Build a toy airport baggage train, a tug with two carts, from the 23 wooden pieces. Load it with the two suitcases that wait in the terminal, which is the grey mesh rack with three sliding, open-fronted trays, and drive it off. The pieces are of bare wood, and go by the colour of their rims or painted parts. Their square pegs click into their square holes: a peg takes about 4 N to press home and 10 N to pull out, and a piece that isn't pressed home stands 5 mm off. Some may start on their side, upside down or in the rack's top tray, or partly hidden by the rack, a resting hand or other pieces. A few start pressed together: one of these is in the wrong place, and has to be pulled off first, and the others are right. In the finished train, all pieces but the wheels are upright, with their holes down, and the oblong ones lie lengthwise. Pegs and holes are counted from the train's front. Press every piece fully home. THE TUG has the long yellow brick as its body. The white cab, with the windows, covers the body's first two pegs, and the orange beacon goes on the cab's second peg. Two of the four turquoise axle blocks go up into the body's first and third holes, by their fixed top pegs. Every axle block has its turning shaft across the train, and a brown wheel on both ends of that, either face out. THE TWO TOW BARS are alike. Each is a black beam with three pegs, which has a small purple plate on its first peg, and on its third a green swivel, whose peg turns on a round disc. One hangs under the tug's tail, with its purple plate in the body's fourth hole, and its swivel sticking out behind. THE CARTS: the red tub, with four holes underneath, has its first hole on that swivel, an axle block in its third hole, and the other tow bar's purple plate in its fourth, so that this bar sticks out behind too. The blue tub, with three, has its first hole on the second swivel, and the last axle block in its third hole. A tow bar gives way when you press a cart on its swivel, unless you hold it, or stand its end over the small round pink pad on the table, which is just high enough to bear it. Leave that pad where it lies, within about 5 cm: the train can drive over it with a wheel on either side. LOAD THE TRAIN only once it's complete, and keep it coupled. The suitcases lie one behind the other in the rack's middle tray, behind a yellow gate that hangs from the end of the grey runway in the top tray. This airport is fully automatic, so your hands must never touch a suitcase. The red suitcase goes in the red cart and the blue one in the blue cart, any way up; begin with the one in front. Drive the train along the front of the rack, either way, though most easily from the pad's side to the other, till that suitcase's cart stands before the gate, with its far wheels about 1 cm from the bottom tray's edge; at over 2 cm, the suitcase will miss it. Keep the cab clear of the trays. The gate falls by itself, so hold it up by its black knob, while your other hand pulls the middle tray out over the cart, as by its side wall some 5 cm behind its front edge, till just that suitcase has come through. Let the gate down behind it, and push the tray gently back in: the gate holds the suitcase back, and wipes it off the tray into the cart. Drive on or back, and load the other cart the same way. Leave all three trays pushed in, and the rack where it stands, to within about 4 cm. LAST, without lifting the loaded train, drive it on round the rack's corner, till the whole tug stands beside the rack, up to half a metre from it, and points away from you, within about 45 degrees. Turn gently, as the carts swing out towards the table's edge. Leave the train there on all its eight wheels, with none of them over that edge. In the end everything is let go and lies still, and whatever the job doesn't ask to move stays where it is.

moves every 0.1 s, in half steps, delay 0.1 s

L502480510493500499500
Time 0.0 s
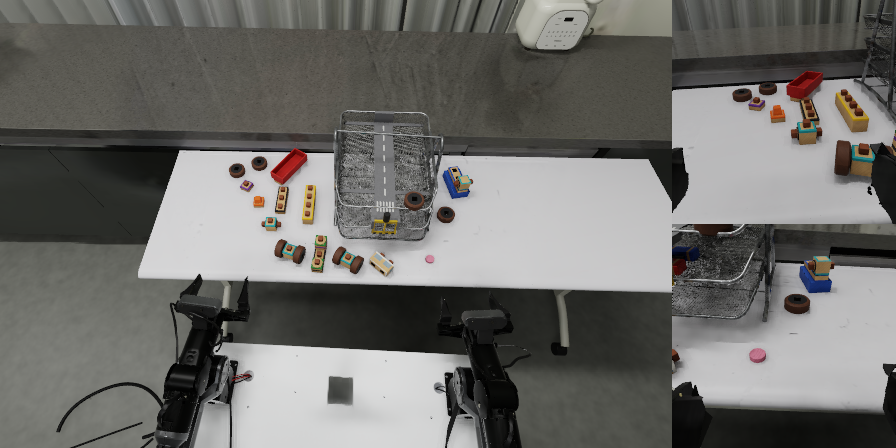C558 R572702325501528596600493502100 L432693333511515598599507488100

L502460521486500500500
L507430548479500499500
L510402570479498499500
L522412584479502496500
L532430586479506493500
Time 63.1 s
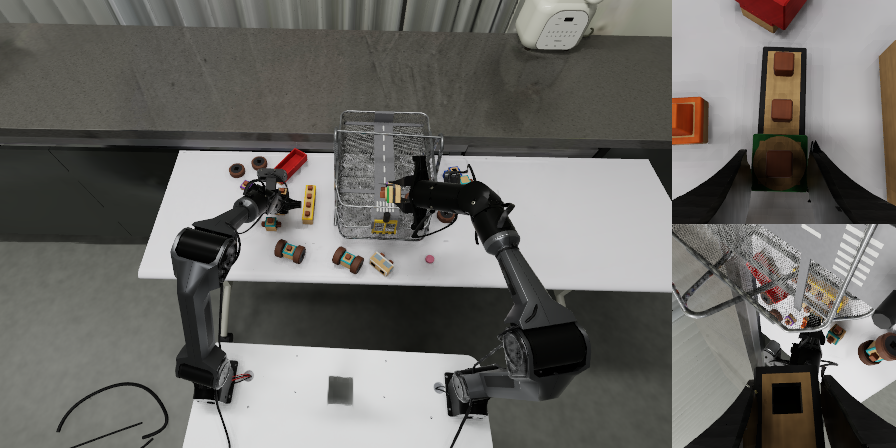C558 R527666374441557557502572430031 L453726406502586551600501494030

L503474508506500497490
L503474508506500497490
L503474508506500497490
L503474508506500497490
L503474508506500497490
L503474508506500497490
L503474508506500497490
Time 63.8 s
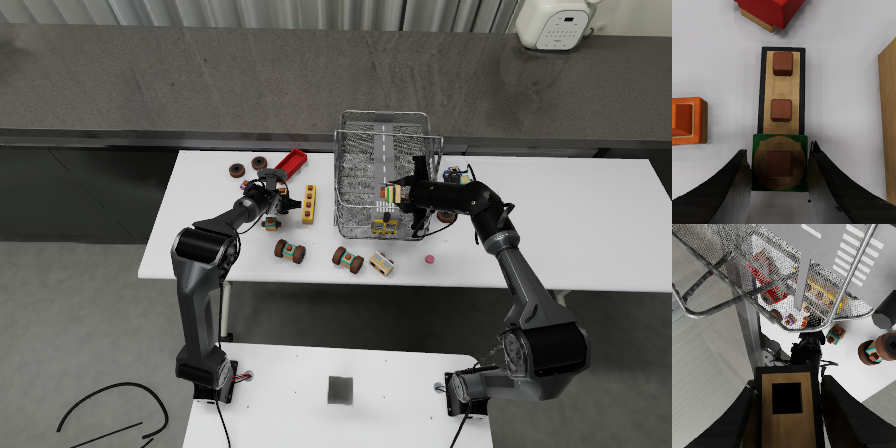C558 R527666374441557557502572430031 L453726406502586551600501493030

L503474508507500498490
L504474510506500497490
L503474508506498497490
L503474508506498497490
L503474508506498497490
L503474508506500497490
L503474508506500497490
L502476507
L502476507
L502476507
L503476508
L503476508
L503476508
L502478507
L503478506
L503478506
L503478506
L502478507
L500478506
L500480506
L502482504
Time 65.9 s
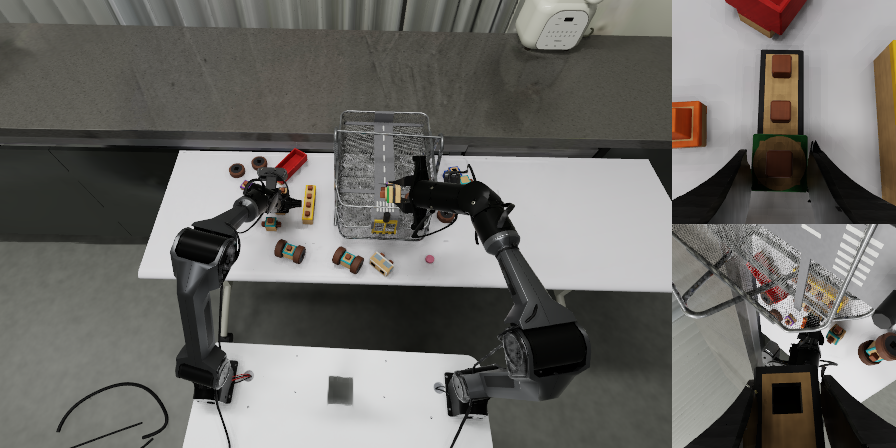C558 R527666374441557557502572430031 L454725407503585552600501493030

L502484504
L502484504
L502484504
L502484504
L502486504
L501492501
hold
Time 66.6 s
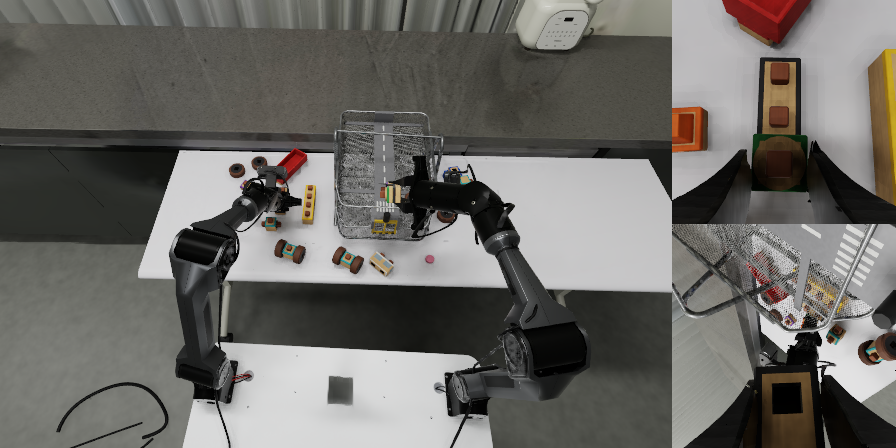C558 R527666374441557557502572430031 L454723407504585553600500493030

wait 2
L500502497
L500504494501498501490
L500508494
L498510496
L501510499
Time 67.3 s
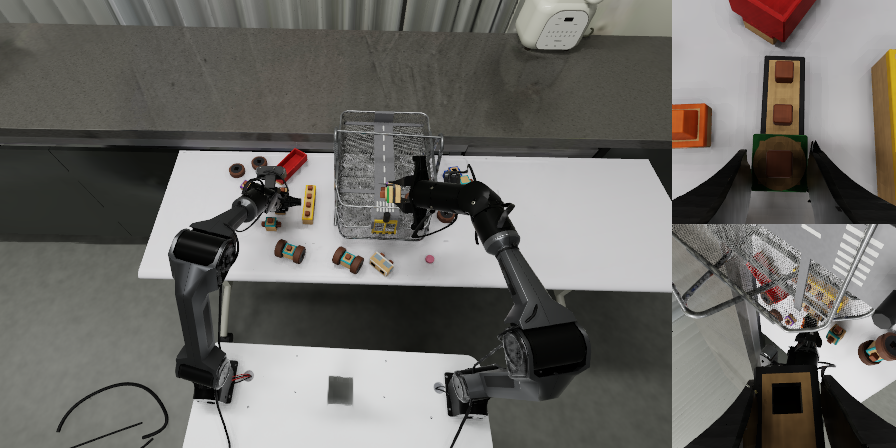C558 R527666374441557557502572430031 L453723407502585553600500495030

L503510500
L503510500
L503512500
L503512500
L503512500
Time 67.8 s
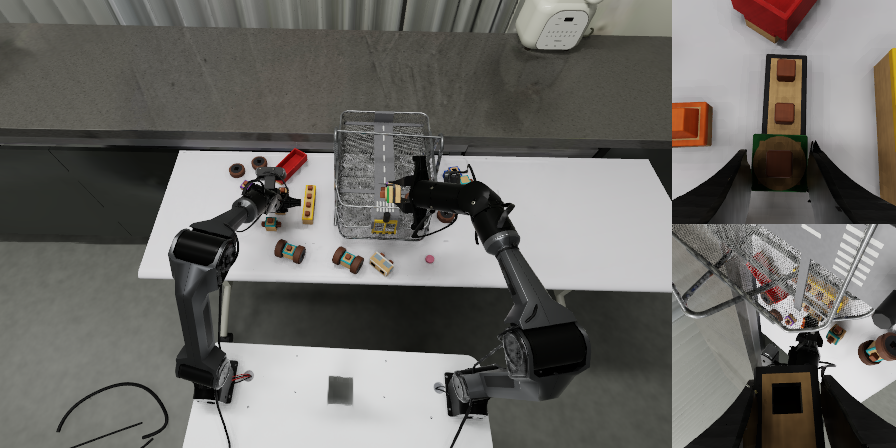C558 R527666374441557557502572430031 L453723407502584554600500495030

L503514500
L503514500
L503512500
L504514498
L504514498
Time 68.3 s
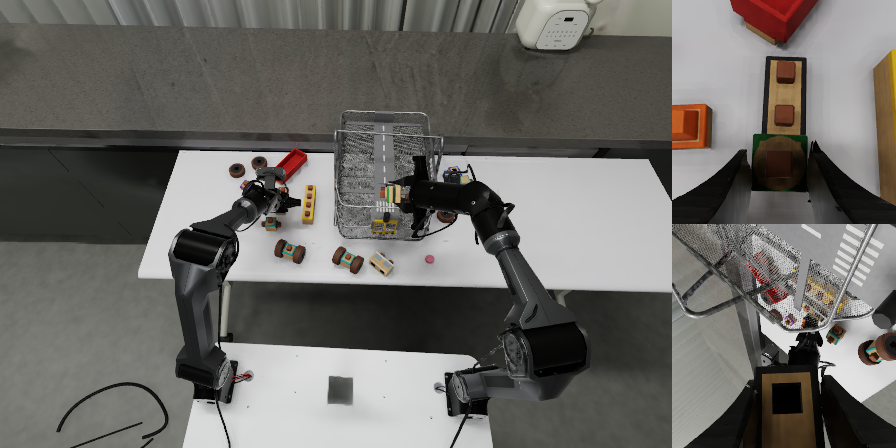C558 R527666374441557557502572430031 L453723407503584554600500495030

L503514497
L501514499
L501514499
L501512499
L501512499
L501512499
L501512499
L501512499
L501512499
L501508499
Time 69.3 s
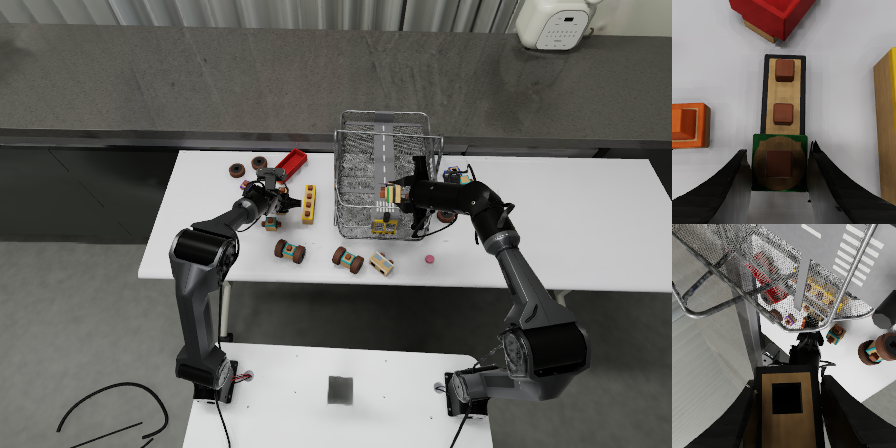C558 R527666374441557557502572430031 L454724407503584554600500495030

L501506499
L501504499
hold
L500504500
L500506500
L500508500
L500508500
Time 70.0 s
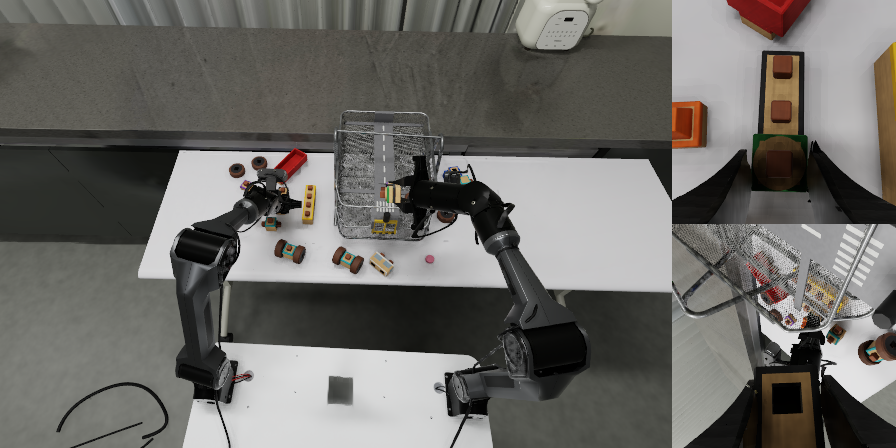C558 R527666374441557557502572430031 L454725407503584554600501494030

L500508500
L500504500
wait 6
L500504500
L500506500
L499508499
L499510499
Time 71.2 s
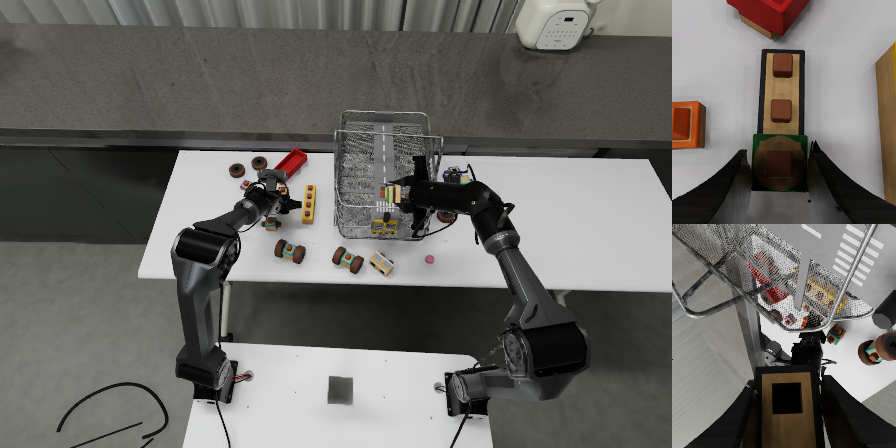C558 R527666374441557557502572430031 L454726407503584554600501494030

L494530486492498503490
L488552472485496505490
L485564464479496508490
L481572457473496508490
L479576452469496509490
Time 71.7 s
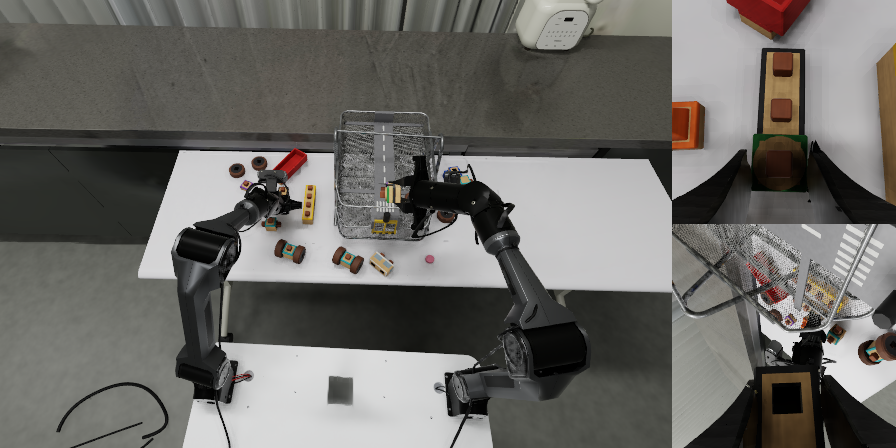C558 R527666374441557557502572430031 L454726407502583555600501495030

L473580450463494509490
L475580448468494505490
L476578450473496502490
L479576450478496506490
L482574450482496510490
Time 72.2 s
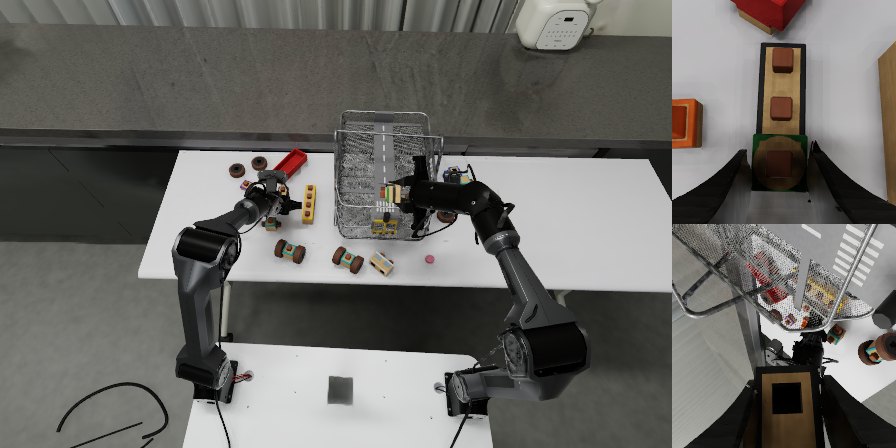C558 R527666374441557557502572430031 L454727407503584554600500494030

L480574451476494513490
L476574452471494516490
L482550469478496509490
L488526486487498502490
L488514492492498500490
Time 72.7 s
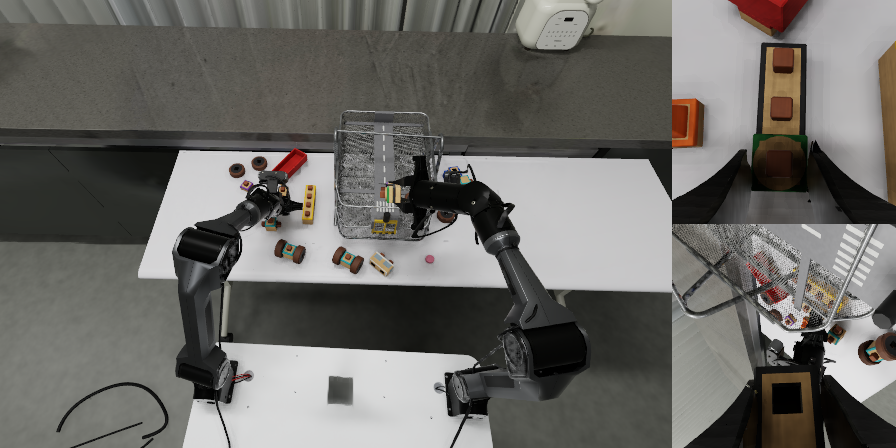C558 R527666374441557557502572430031 L454727407502583555600502495030

L493504499497500500490
L494506497
L494506497
L494506497
L494506497
L494506497
L496506496
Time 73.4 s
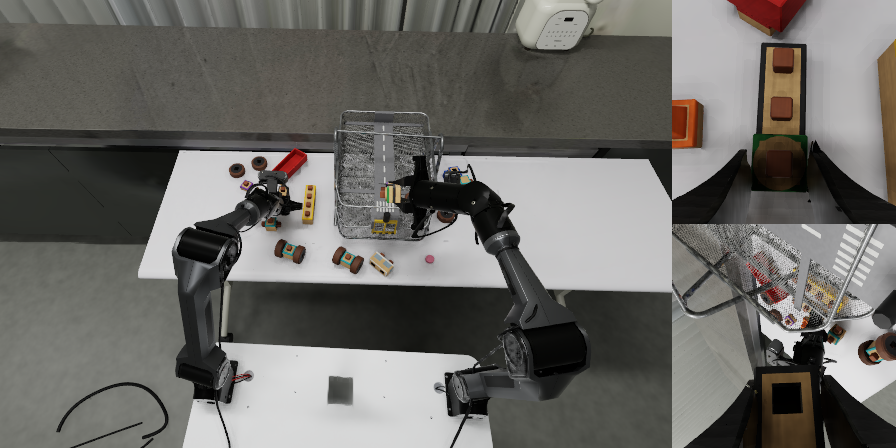C558 R527666374441557557502572430031 L454727407502584555600501494030

L496506496
L496506496
L496506496
L496506496
L496506496
L496506496
L496506496
L497506497
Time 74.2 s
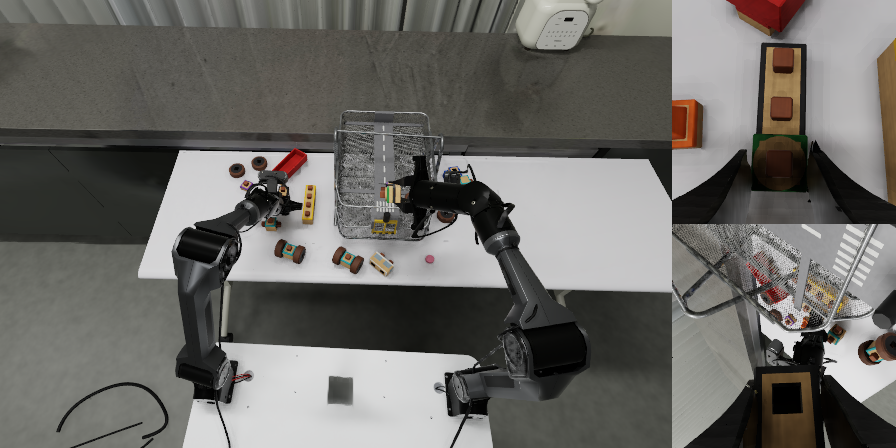C558 R527666374441557557502572430031 L454727407502584555600501494030

L497506497
L497506497
L497506497
L497506497
L497506497
L497504497
L497504497
L497504497
L497504497
L497504497
L497504497
L497504497497498500514
L497504497497498500514
L499502499500500500509
L503486506
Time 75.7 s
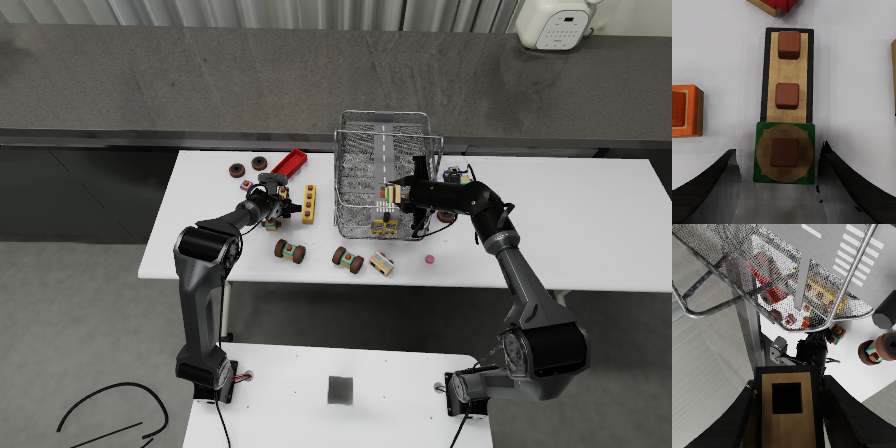C558 R527666374441557557502572430031 L453730405501586551600502495042

L507480510508502497500
L507476513508502497500
L507476513508502497500
L507476513508502497500
L509464505508502497500
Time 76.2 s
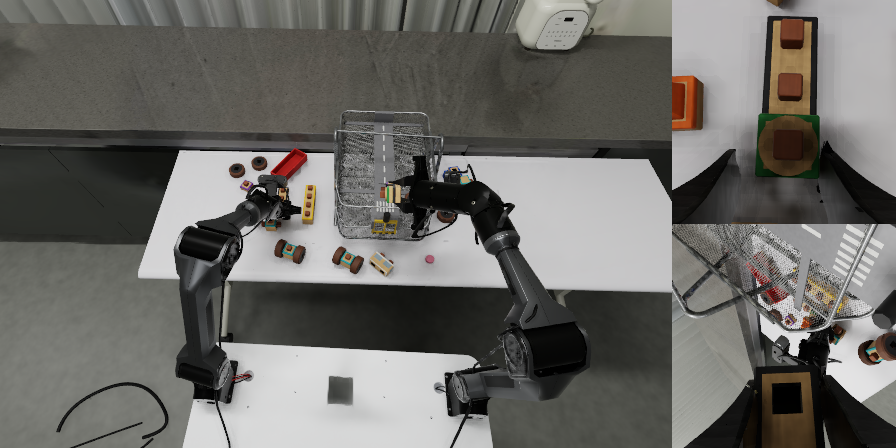C558 R527666374441557557502572430031 L453731405501587550600502495042

L510454498508502497500
L510438487508502497500
L508422480510502496500
L501414484511502497500
L494412492510504498500
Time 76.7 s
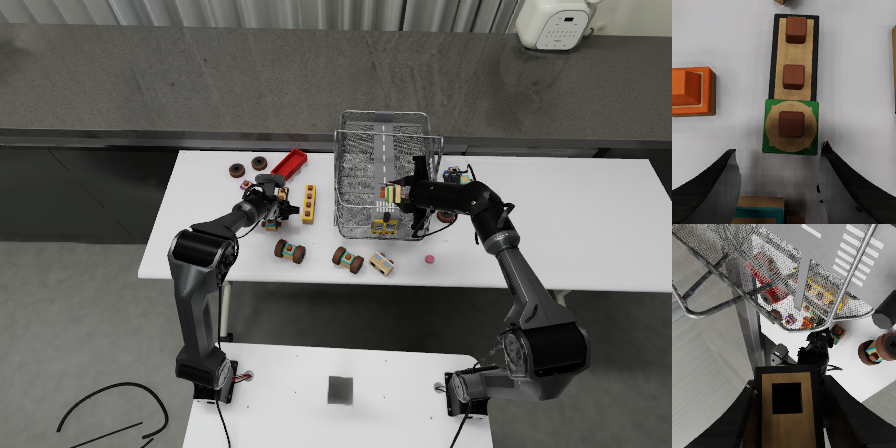C558 R527666374441557557502572430031 L452726401500587550600502495042

L476420513508512497500
L464428532507518498500
L448442552508522497500
L442452561510526498500
L460468548510520498500
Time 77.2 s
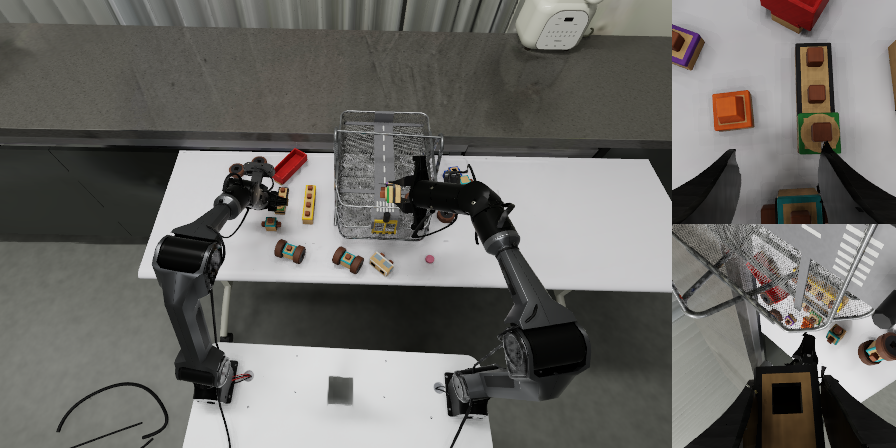C558 R527666374441557557502572430031 L445716404505587548599502486042

L460476548508520500500
L453474555510520498500
L456470558510522498500
L448470558511520500500
L455472553511518500500
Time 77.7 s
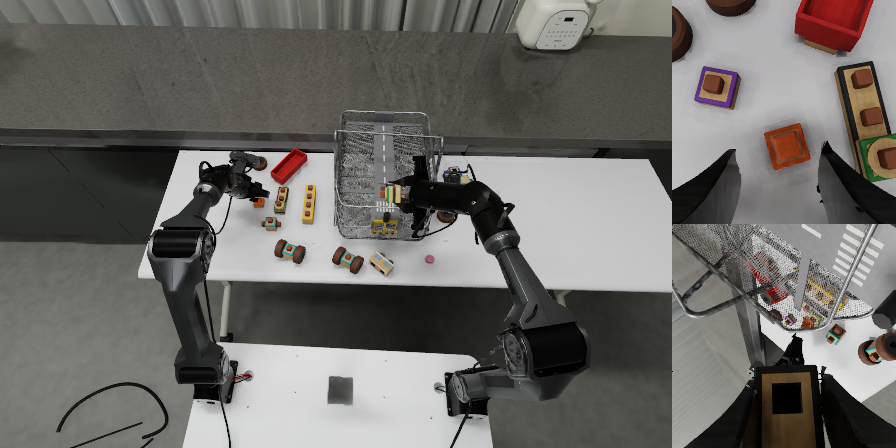C558 R527666374441557557502572430031 L432717414513588546595502469042

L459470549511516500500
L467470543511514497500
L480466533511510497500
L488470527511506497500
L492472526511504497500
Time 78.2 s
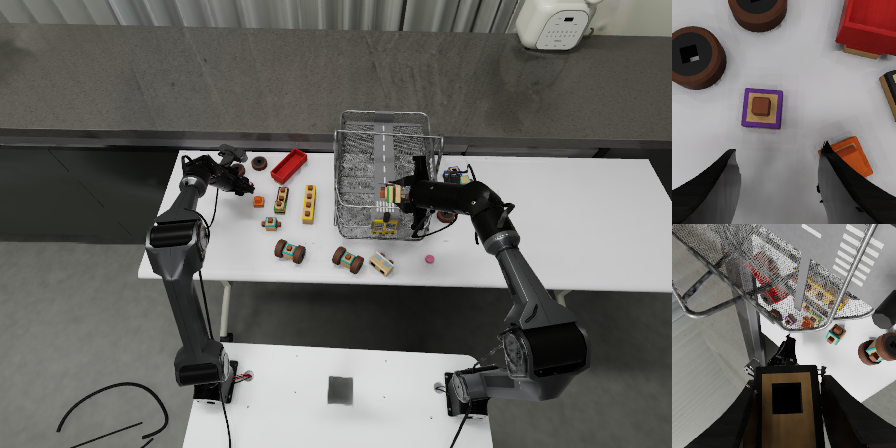C558 R527666374441557557502572430031 L425719419517588545592502460042

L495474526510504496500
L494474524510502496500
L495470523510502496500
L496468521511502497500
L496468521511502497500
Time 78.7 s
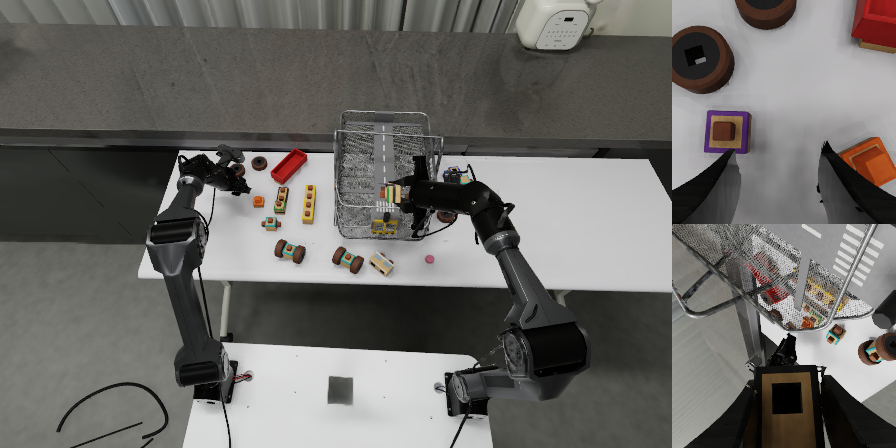C558 R527666374441557557502572430031 L422721421519588543590502456042

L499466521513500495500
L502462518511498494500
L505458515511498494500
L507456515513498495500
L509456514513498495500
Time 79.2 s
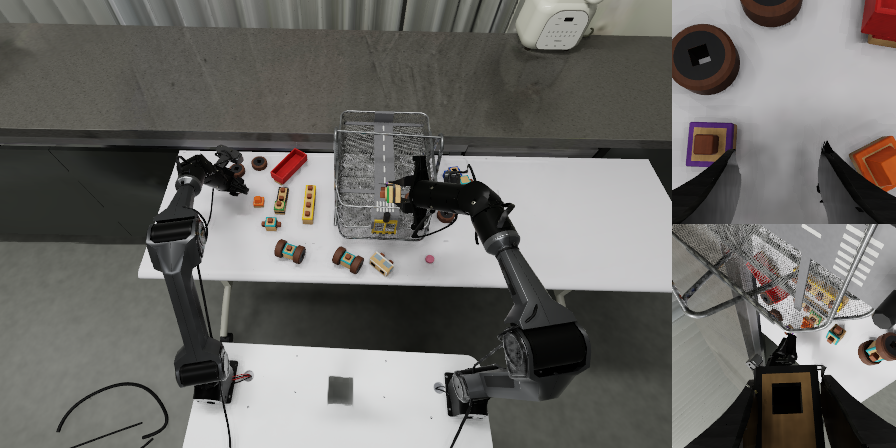C558 R527666374441557557502572430031 L421723422520588543589502454042

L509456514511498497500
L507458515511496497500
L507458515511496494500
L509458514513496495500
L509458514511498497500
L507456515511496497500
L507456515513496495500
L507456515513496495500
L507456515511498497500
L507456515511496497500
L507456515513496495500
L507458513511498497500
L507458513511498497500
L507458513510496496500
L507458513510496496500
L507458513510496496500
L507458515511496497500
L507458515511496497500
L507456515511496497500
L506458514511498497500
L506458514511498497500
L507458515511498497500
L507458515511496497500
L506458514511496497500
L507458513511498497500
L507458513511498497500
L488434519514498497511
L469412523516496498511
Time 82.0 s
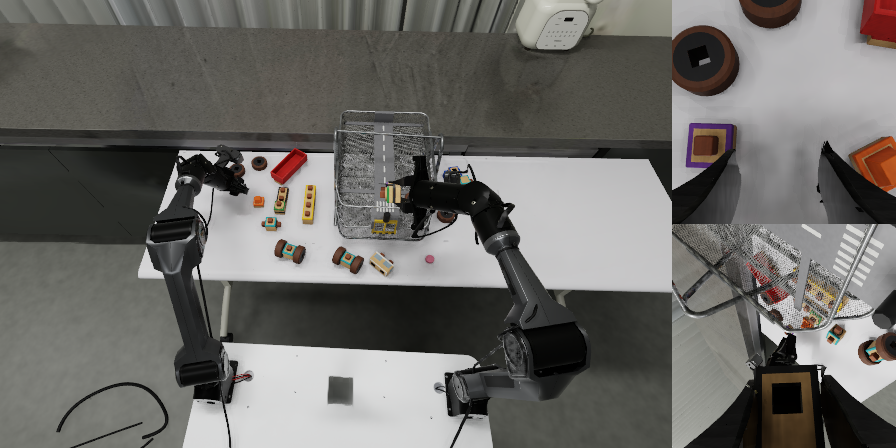C558 R527666374441557557502572430031 L421722422520588543589502454045

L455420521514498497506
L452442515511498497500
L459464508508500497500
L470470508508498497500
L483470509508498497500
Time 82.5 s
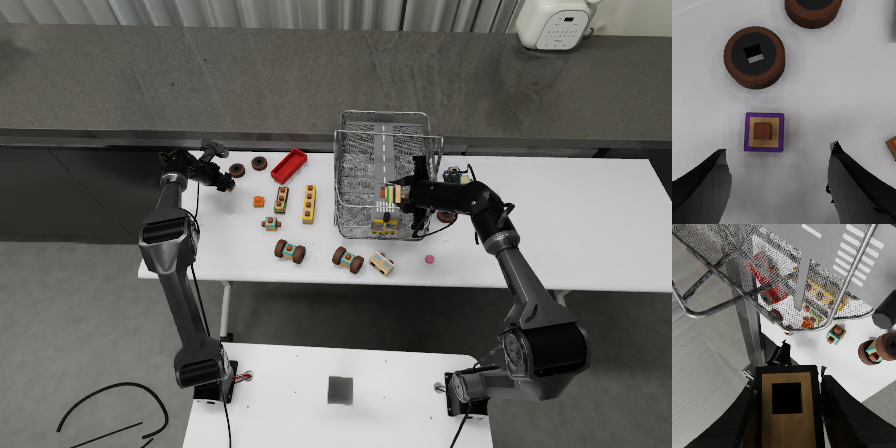C558 R527666374441557557502572430031 L411718424519588544589503454053

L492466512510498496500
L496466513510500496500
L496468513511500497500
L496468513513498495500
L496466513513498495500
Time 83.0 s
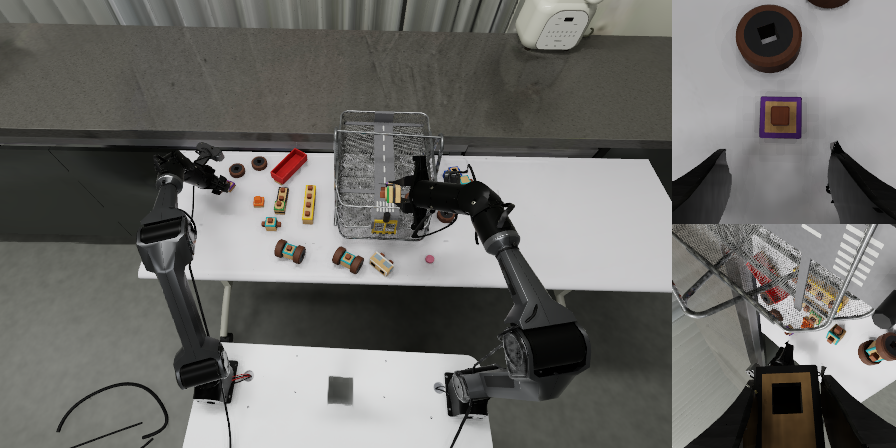C558 R527666374441557557502572430031 L407721423519588543589503454053

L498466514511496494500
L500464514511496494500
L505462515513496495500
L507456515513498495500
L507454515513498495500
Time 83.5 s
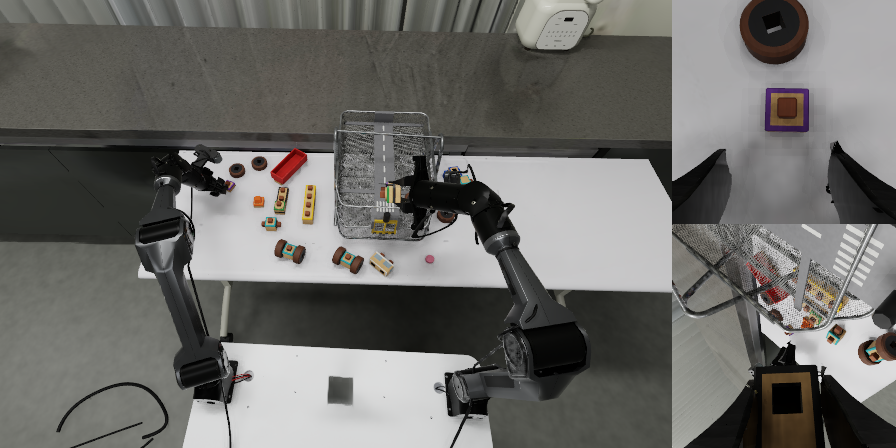C558 R527666374441557557502572430031 L406723423520588542588502453053

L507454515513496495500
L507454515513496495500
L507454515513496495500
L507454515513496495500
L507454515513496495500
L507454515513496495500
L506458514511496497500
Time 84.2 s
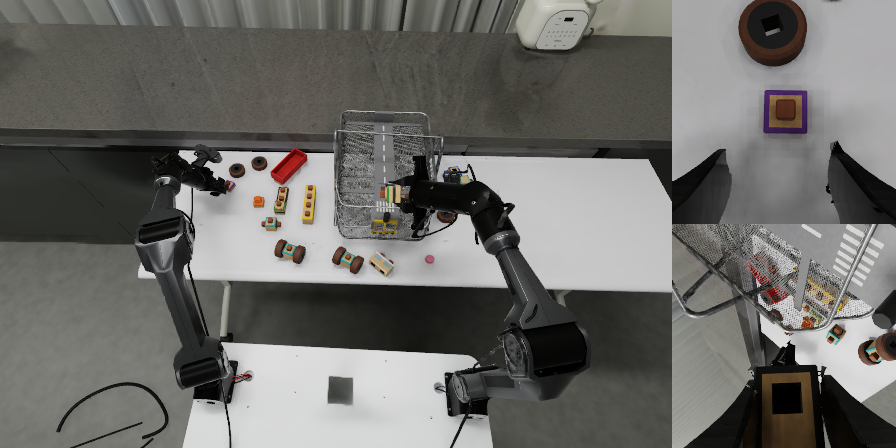C558 R527666374441557557502572430031 L406722423521588543589502454053

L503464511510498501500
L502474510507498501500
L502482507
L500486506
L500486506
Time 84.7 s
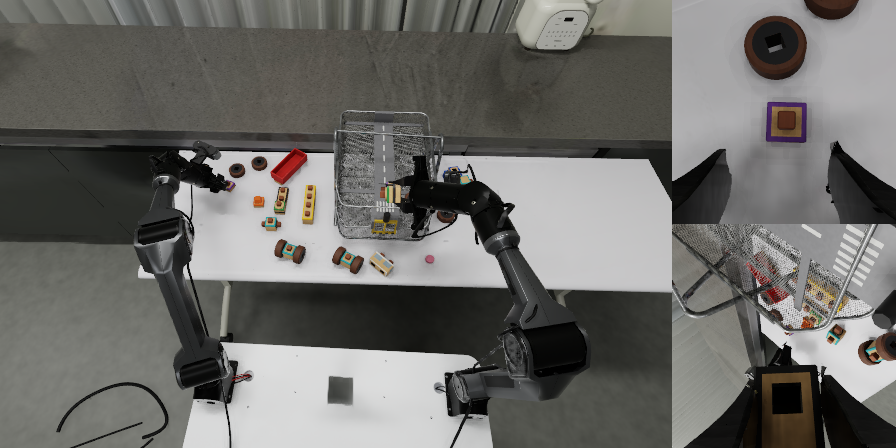C558 R527666374441557557502572430031 L406719424521586546589503455053

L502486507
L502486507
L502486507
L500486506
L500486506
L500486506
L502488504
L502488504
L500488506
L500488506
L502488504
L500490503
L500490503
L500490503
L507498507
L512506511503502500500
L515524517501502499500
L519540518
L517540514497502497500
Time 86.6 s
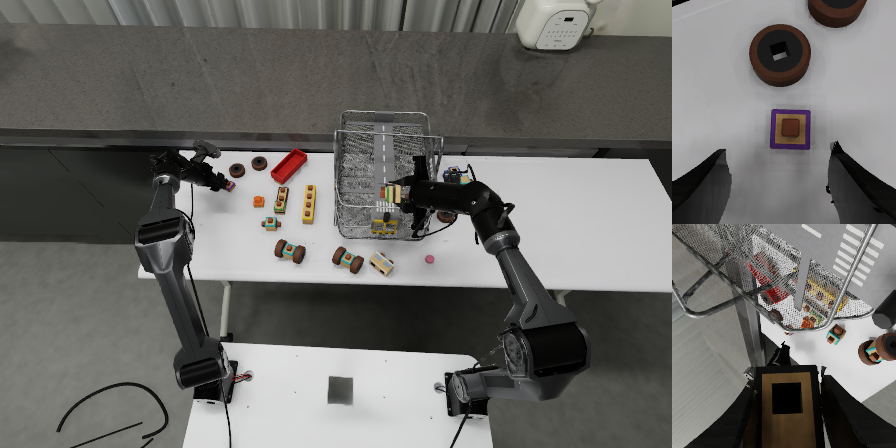C558 R527666374441557557502572430031 L407720426521586547589503455053

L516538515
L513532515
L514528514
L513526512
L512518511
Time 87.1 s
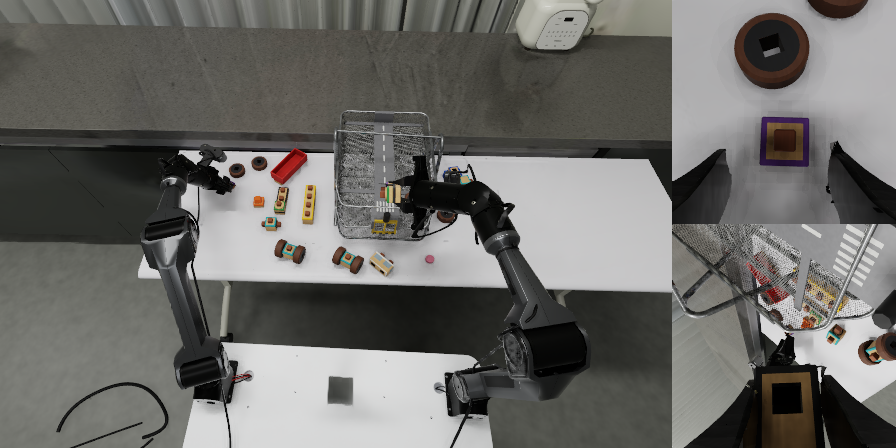C558 R527666374441557557502572430031 L408727428522586545589501454053

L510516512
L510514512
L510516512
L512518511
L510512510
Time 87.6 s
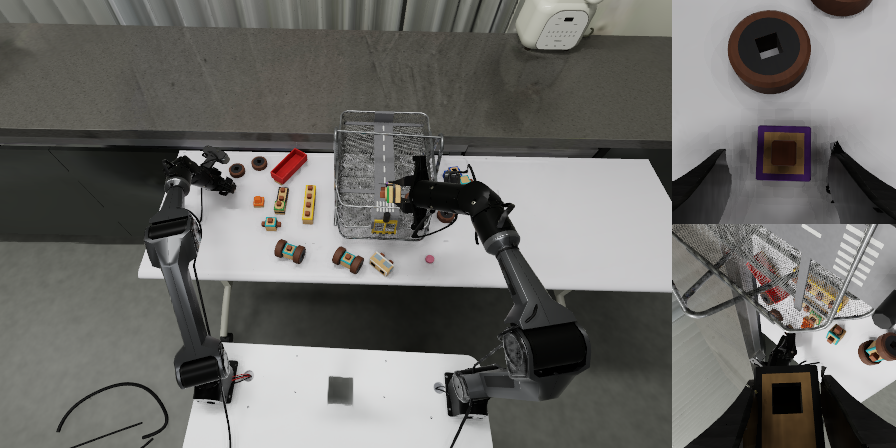C558 R527666374441557557502572430031 L409730429522586545589502454053

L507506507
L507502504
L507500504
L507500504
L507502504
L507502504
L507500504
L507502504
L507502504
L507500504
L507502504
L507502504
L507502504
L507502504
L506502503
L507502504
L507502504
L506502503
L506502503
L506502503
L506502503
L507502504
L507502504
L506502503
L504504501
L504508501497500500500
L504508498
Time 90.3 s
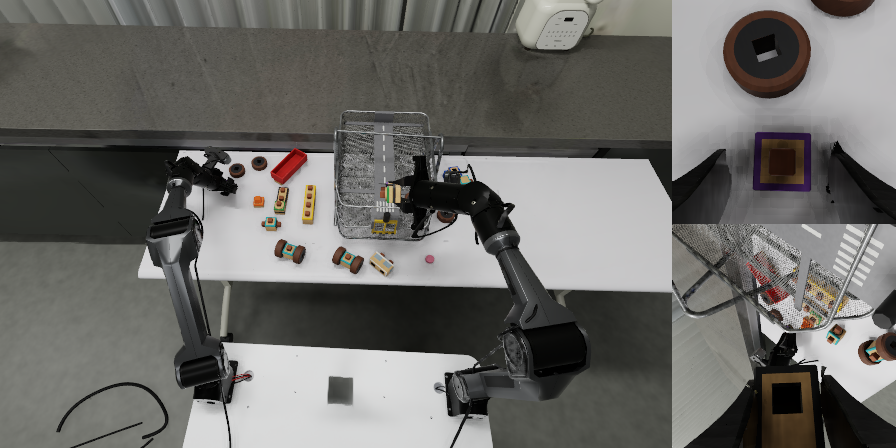C558 R527666374441557557502572430031 L410731430522586546589502454053

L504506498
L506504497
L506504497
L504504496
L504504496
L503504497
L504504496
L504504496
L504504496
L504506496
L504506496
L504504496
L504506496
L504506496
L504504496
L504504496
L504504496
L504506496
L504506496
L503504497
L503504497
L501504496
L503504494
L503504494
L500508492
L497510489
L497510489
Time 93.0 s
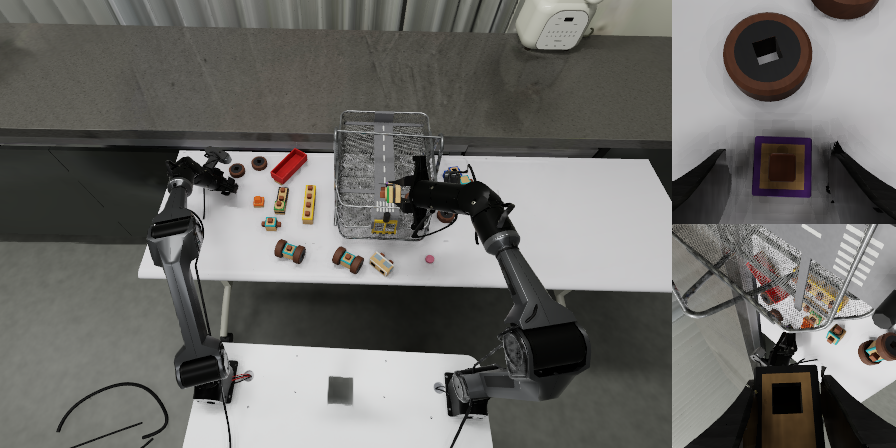C558 R527666374441557557502572430031 L410732430522586545589501455053

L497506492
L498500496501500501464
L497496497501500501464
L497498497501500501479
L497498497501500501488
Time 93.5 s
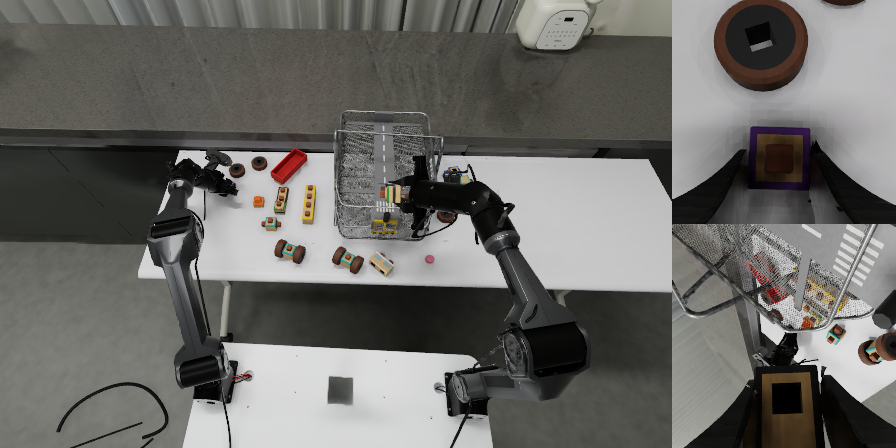C558 R527666374441557557502572430031 L410733429522587544589500455030

L497498497500500500488
L497498497500500500488
L499496499
L499496499
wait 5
L500486497
L501474499
L506456497
L510440498
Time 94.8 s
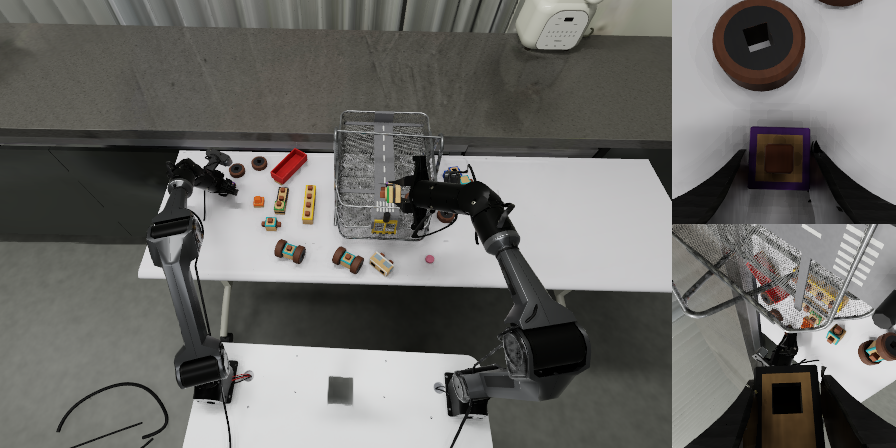C558 R527666374441557557502572430031 L411732429523587544589500454031

L532434492500492503490
L555436486499482501490
L577448480499476501490
L582458478501474501490
L566468483504478501490
